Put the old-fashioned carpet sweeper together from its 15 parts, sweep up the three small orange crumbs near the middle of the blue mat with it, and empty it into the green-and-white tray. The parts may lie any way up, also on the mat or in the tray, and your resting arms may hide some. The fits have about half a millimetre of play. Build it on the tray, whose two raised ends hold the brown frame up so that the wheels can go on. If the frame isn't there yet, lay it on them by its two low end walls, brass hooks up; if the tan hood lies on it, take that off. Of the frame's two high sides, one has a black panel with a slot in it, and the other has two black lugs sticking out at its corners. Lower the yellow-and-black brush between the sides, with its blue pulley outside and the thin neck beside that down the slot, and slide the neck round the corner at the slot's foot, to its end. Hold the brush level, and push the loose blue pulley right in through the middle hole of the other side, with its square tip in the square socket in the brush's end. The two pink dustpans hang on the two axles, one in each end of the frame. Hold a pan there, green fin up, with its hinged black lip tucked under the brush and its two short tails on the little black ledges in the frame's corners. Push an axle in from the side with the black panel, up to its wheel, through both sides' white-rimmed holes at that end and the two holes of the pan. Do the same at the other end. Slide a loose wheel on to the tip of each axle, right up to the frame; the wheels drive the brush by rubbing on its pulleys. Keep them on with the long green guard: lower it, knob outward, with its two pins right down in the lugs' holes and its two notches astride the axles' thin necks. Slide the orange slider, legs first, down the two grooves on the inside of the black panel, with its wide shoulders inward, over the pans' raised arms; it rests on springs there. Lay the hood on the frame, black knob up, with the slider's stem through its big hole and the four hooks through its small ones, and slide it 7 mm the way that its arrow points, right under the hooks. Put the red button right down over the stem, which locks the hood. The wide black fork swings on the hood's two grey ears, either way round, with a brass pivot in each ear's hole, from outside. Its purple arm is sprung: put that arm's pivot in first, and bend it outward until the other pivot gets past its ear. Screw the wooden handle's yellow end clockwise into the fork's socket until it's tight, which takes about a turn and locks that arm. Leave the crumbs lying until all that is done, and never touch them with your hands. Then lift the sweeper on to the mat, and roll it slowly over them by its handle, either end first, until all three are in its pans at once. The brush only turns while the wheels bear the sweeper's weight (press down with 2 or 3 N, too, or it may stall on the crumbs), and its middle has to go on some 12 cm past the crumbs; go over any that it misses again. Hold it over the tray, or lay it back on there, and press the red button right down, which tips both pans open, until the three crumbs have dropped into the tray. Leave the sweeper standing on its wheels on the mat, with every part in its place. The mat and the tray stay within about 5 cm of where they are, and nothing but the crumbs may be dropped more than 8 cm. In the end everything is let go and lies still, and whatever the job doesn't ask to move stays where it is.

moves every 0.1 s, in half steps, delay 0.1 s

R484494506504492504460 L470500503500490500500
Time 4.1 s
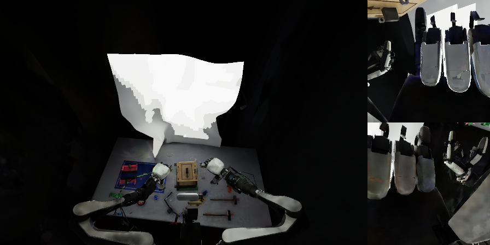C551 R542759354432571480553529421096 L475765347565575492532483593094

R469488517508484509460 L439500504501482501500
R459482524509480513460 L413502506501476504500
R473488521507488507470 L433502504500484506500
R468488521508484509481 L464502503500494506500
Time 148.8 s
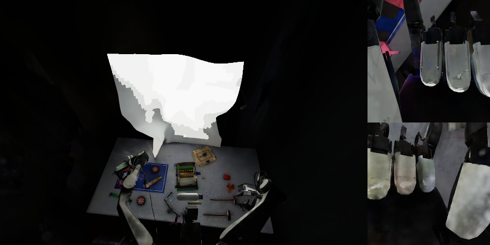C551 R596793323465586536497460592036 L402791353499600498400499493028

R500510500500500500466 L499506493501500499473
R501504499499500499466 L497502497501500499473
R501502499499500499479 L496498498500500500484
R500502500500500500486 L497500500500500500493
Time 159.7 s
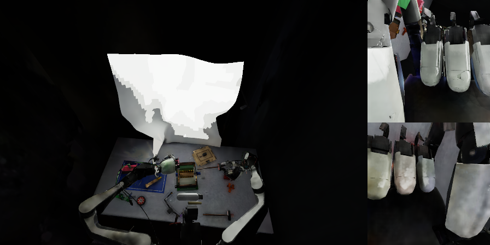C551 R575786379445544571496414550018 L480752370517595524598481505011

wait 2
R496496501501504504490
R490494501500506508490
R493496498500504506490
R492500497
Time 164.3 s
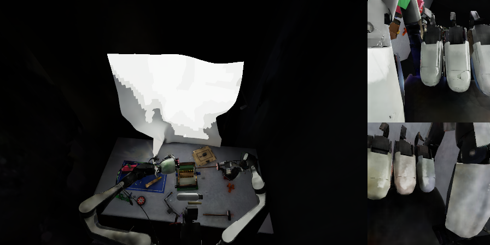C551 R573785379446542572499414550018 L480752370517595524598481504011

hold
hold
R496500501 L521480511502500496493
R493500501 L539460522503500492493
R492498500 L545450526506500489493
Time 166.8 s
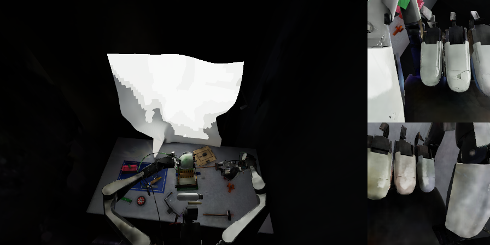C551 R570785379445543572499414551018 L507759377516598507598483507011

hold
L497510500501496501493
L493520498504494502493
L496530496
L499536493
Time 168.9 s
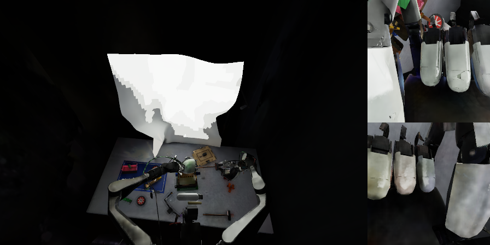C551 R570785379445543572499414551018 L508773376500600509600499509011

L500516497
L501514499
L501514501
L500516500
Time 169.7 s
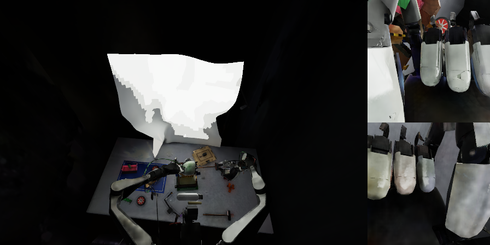C551 R570785379445543572499414551018 L508779375500600508600499509011

hold
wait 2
R494500500
R489500499
R486498499
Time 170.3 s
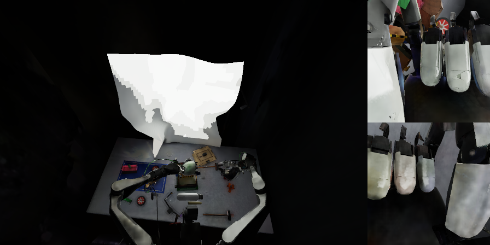C551 R570785378445543572499414551018 L508780375500600508600499509011

R486500499
R486500499
R487500501
R490500501
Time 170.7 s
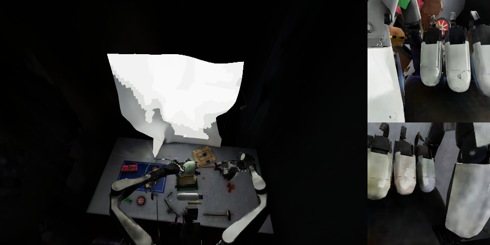C551 R567785378445543572499414551018 L508780376500600508600499510011

R494500500
hold
hold
hold
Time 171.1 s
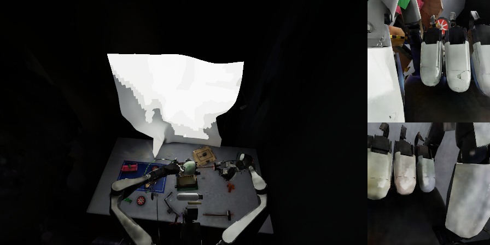C551 R566785378445543572499414551018 L508780375500600508600499509011

hold
R484498501
R467498500
R455500498
R451500496
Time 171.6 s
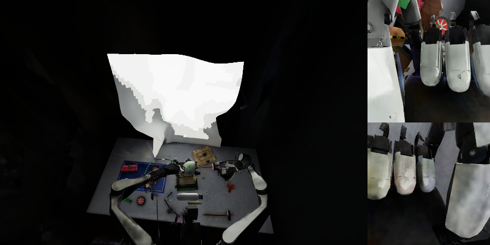C551 R563785378446543572499414551018 L508780376500600508600499510011

R449498498
R448498496
R448498496
R445500493500496503490
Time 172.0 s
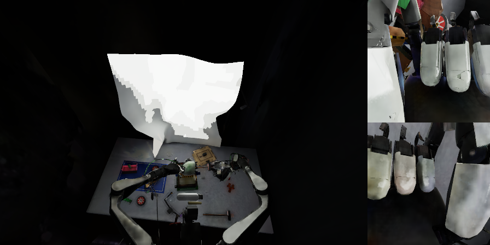C551 R554785378446543572499414551018 L508780376500600508600499510011

R446500495
R451498496
R462498497
R469498499
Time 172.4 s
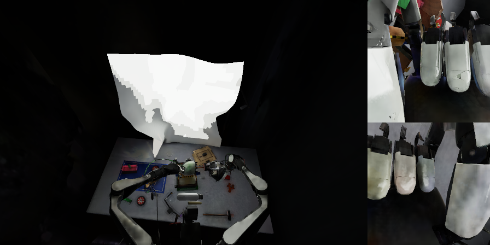C551 R547785377445543572499414551018 L508780376500600508600499509011

R473498497
R475498499
R477498499
R477498499
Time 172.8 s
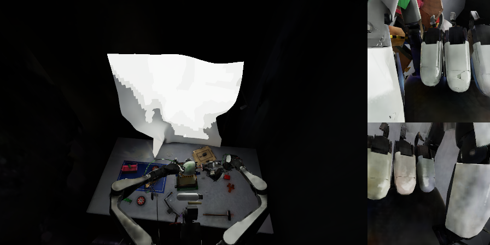C551 R544785377445543572498414551018 L508780375500600508600499509011

R482498501
R482498501
R480498499
R480498499
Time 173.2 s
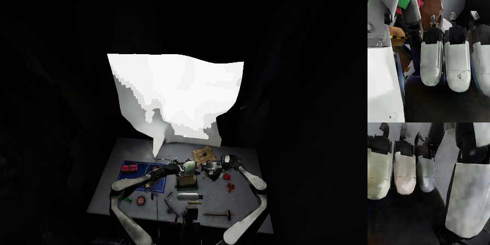C551 R542785377446544572498414551018 L507780376500600508600500510011

R483498499
R486498499
R486498499
R486498499
R487498501
R489498499
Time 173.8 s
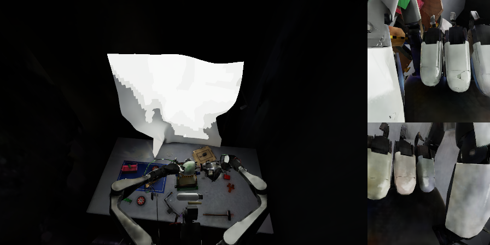C551 R541785377446543572498414551018 L507780376500600508600500510011

R492498500
R493498501
R494498500
R494500500
R496500498
R497500500
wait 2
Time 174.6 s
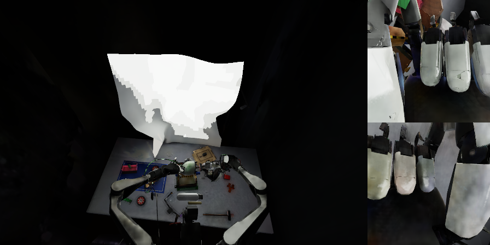C551 R540785377446543572499414551018 L507780376500600508599500510011

R497500500 L503502500
L501502501
R497498500 L500502500
R496500498 L500502497
L500498497
R515500502 L500494497
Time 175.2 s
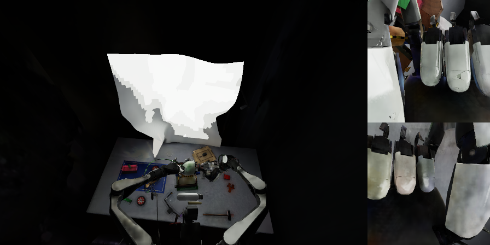C551 R537785376444542571500414551018 L507780376500600509600499509011

R518500502 L499492501
R514500504 L496492504
R511502503 L497498506
R510502502 L500502506
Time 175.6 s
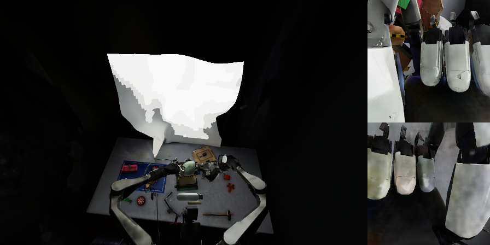C551 R537785376444542571500414551018 L507780375500600508600500509011

R507502502 L497504503
R507502502 L496504498
R506502500 L496502498
R504502502
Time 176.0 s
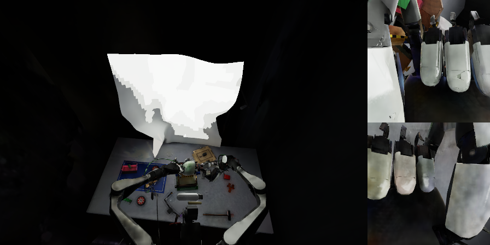C551 R537785376444542571499414551018 L507780376500600508600499509011

R504502502
R503502500
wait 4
R497502503
R491502505
R487502504
R484500503
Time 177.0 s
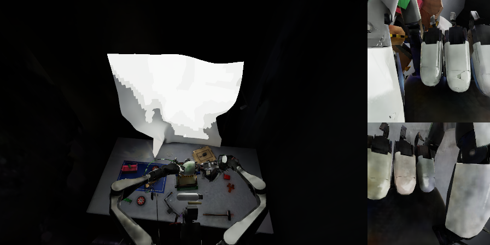C551 R536785376444543571499414551018 L507780376500600509600499509011

R483500502
R480498502
R480498502
R483500502
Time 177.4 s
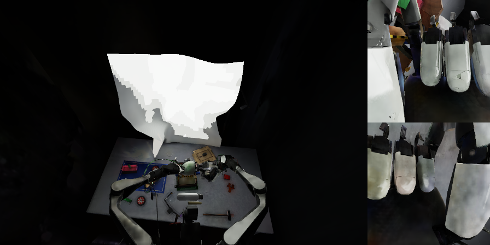C551 R535785376445543571499414551018 L507780376500600509600500509011

R487500501
R490500501
R493500501
R494500503
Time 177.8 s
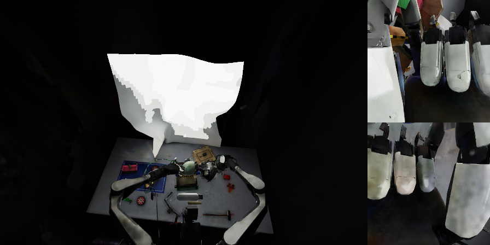C551 R534785376445543571499414551018 L507780376499600509600500509011

R496500501
R496500501
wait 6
R494498500
R489498499
R486498499
R485498498
R492498500
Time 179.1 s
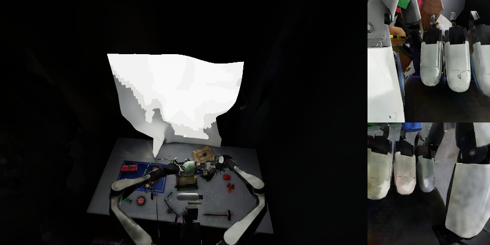C551 R531785376445543571499414551018 L507780376499600509600500509011

R497498500
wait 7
L500500500499498501517
L500500500499498501517
L503498500500500500513
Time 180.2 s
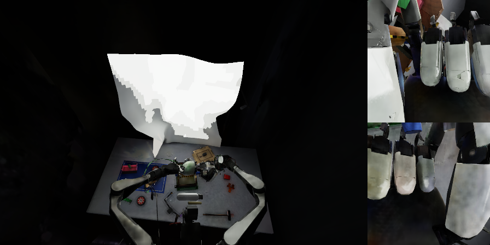C551 R531785376445543571498414551018 L507780375499600508600500509014

L498498504503500500508
L496500504501498501506
L496500504501498501505
L496500504501498501505
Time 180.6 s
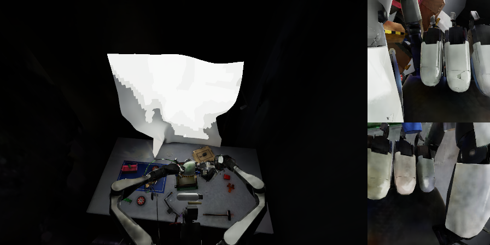C551 R531785376445543571499414551018 L508780375500600507600500509018

L496500504
L497500503
hold
hold
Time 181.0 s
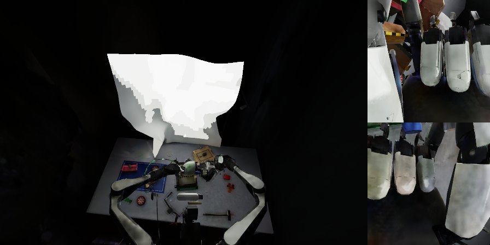C551 R531785376445543571499414551018 L507780375499600508600500510018

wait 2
L499474487499500484500
L498448477496502469500
L477428472487498468540
L455416484488494475540
L432428505493490490540
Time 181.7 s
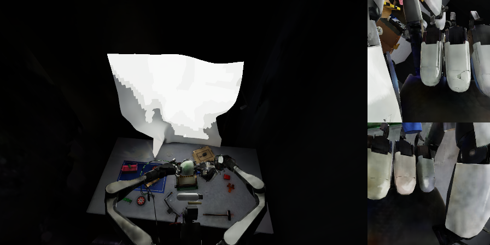C551 R531785376445543572499414551018 L507771371516599503598484509034

L420446513494488500537
L420460519498488507529
L418474520498488507520
L420486519497490506512
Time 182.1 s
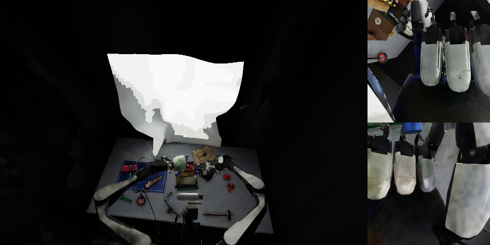C551 R531785376445543572499414551018 L494762372516599499597484518068

L418494517494488505508
L441496516496490504506
L443508514496492504500
L437520511493492504500
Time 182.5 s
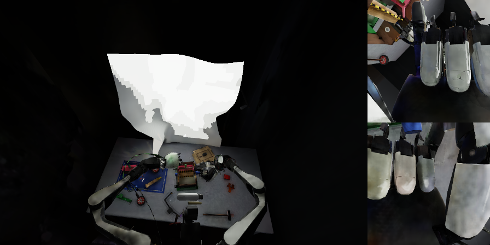C551 R531785376445543572499414551018 L481761375513599497596488524074

L429528511491490505500
L423538510491490505500
L424546512491490505500
L433548507490490507500
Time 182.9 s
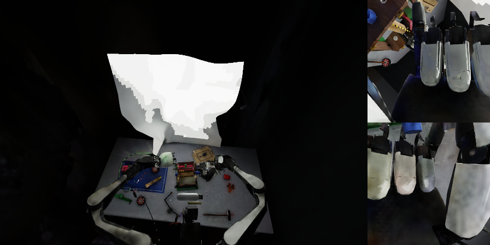C551 R531785376445543572499414551018 L470766376512599492595491529075

L439554507491490505500
L444556507493492504500
L449560503491494505500
L464542503493496504500
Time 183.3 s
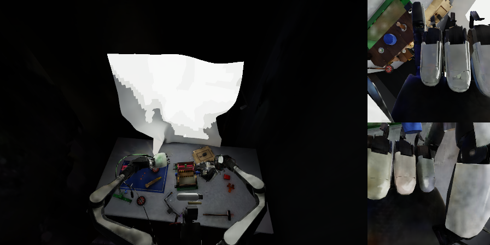C551 R531785376445543572499414551018 L459775378509599489593495535075

L474536502494496503500
L480534502
L482534501496498501500
L483530499
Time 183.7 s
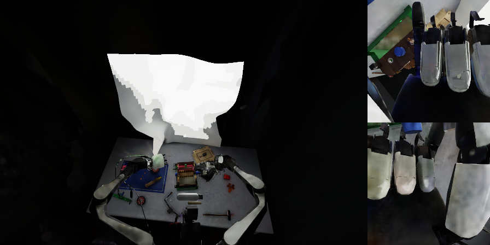C551 R531785376445543572499414551018 L453783379508599486592498538075

L489524499497498503500
L490520498
L493516501
L490516501
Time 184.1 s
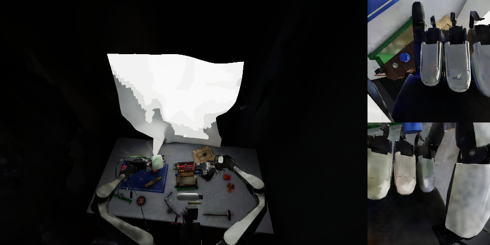C551 R531785376445543572499414551018 L451786379507599485592499539075

L490516501
L492516500497498500500
L496510498
L499506499
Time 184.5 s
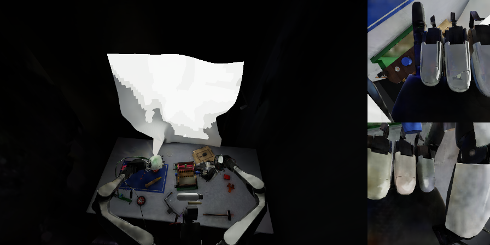C551 R531785376445543572499414551018 L449788379507599484592500539075

hold
hold
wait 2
L501518499500500500496
L501530499
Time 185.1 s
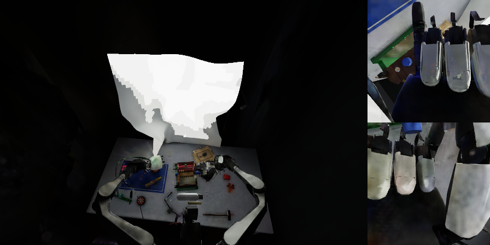C551 R531785376445543572499414551018 L449789380507599485592499540075

L500538497
L502534496
L502526496
L500520497
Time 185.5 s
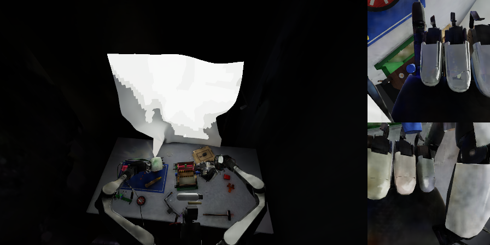C551 R531785376445543572499414551018 L449795379507599484592500540075

L500516497
L500516500
L500516500
L501516499
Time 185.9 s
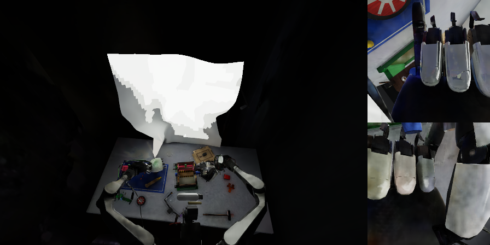C551 R531785376445543572499414551018 L449798379507598484592500540075

L501512499500500500460
L503508497499502501460
L506506497497502500460
L509504498499502499460
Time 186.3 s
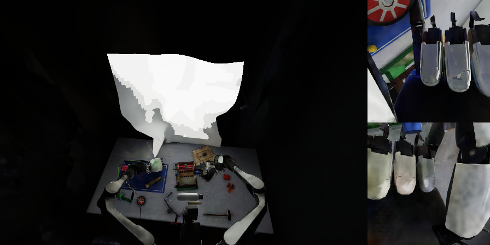C551 R531785376445543572499414551018 L448798380507599485592500540055

L509504498500502500460
L509504498500502500460
L507504496
L506504497
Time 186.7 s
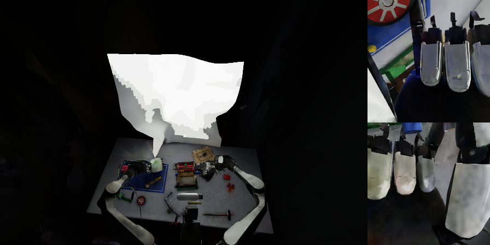C551 R531785376445543572499414551018 L448798380507599485592500540055

L506504497
L506504497
L506504497
L506504497
L503504497
L503502497
L503502497
L503502497
L503502497
L503502497
hold
hold
L503502497
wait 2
L503462500
L503420500
L505386523516502497490
L494364559534500493490
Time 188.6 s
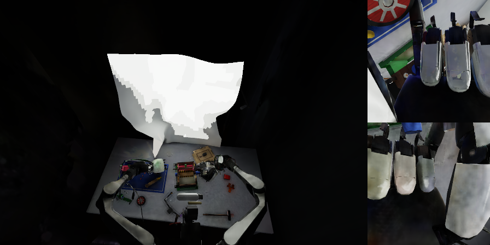C551 R531785376445543572499414551018 L455791377507598482594500535055

L478376571540498496490
L478392568541502501490
L479410560541506506490
L478418556541506509490
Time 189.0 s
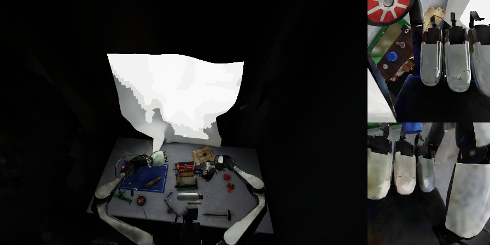C551 R531785376445543572499414551018 L455773389506600508595492529055

L479430549536506510490
L484436545535508512490
L480442543535508514490
L477444540535508514490
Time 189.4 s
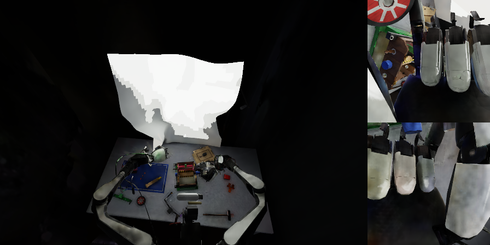C551 R531785376445543572499414551018 L457765395500596528598494519055

L476448536535508514490
L477452531533508516490
L479456527532508517490
L480458526533508519490
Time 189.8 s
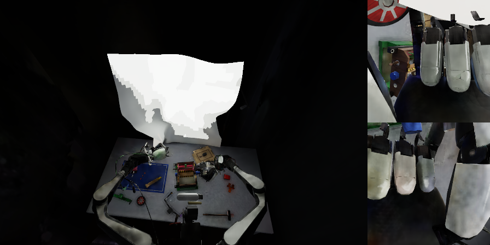C551 R531785376445543572499414551018 L457758401493587549600503509055

L479460524532508520490
L479464522530508518490
L479464522530508518490
L479468519529508520490
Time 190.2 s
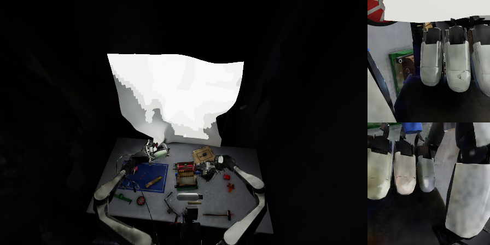C551 R531785376445543572499414551018 L459753404488573567599516501055

L481470515529510520490
L482470513530510521490
L483474510527510521490
L484478509527510521490
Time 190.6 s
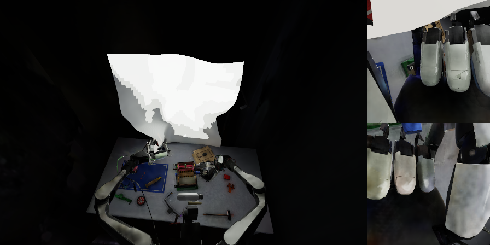C551 R531785376445543572499414551018 L462749406487554583594532494055

L485480508527512521490
L486482505527512521490
L486486502526512522490
L487486501526512522490
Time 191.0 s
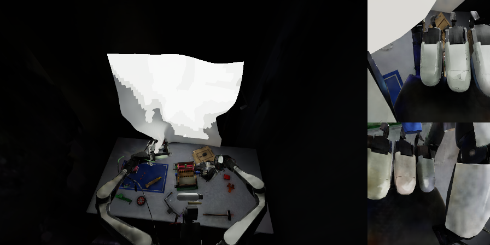C551 R531785376445543572499414551018 L465746406491536593588547490055

L489488499526512522490
L489490499524514521490
L490492498524514521490
L489494497524514521490
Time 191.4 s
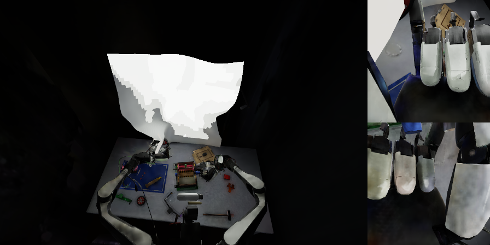C551 R531785376445543572499414551018 L469746404500518598578562489055

L490498495524514521490
L489500494524514521490
L490502492524516521490
L491502490523516522490
